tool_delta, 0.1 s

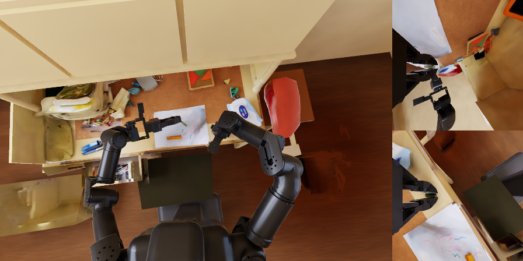R 123 1173 194, 0 100 1, -89 -1 45, 12. L -90 1075 255, 93 21 30, 33 -85 -41, 10. Camera 1187, 0 98 18, 100 0 0

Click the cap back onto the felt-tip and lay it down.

R500500500500500500488 L499499502500501499490
